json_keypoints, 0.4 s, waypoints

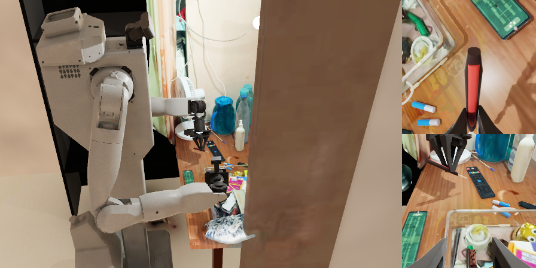R 401 -108 141, 8 96 -27, 100 -7 2, 40. L 372 126 99, 2 -54 -84, -73 56 -38, 9. Camera 144 -1528 1330, 11 82 -56, 99 -13 0
{"right": {"points": [392.3, -223.0, 172.5, 371.7, -105.6, 140.0, 431.2, -109.8, 141.5]}, "left": {"points": [370.4, 191.4, 199.5, 361.7, 134.3, 93.3, 383.0, 117.8, 104.4]}}

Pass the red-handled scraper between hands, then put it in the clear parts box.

{"right": {"points": [390.8, -197.4, 167.1, 370.9, -75.3, 161.9, 431.5, -80.5, 165.8]}, "left": {"points": [401.3, 149.8, 205.9, 384.1, 60.1, 127.5, 402.3, 53.9, 133.1]}}
